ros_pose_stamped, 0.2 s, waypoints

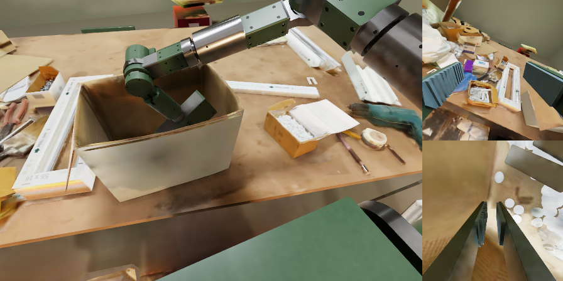R 529 -164 32, 10 -52 -85, -16 83 -53, 13. L 419 472 391, 93 -1 -36, 11 -94 31, 86. Base. Head -21 49. Camera 135 -21 493, 61 -25 -75, -36 -93 1
right_pose: {position: {x: 0.5294, y: -0.1635, z: 0.0316}, orientation: {x: -0.091, y: 0.957, z: -0.275, w: 0.027}}
right_gripper: {position: 0.0134}
left_pose: {position: {x: 0.4193, y: 0.4718, z: 0.3911}, orientation: {x: 0.813, y: 0.136, z: 0.558, w: 0.097}}
left_gripper: {position: 0.0858}
base: {forward: 0.0000, left: 0.0000, turn_left: 0.000}
head: {pan: -0.361, tilt: 0.848}

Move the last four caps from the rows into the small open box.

right_pose: {position: {x: 0.5283, y: -0.1574, z: 0.0377}, orientation: {x: -0.060, y: 0.962, z: -0.266, w: 0.029}}
right_gripper: {position: 0.0499}
left_pose: {position: {x: 0.4192, y: 0.4721, z: 0.3905}, orientation: {x: 0.813, y: 0.137, z: 0.558, w: 0.099}}
base: {forward: 0.0000, left: 0.0000, turn_left: -0.001}
head: {pan: -0.360, tilt: 0.846}
